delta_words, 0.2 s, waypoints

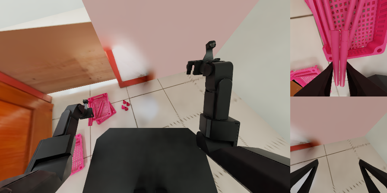R 298 313 388, 9 55 83, 99 -14 -2, 99. L -437 650 190, 0 100 1, 98 0 19, 30. Base. Camera 770, 0 87 50, 100 0 0

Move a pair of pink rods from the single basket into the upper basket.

R down 1 away 1 tipaway 0 L right 19 down 1 away 44 ccw 2 close 6 B500500500
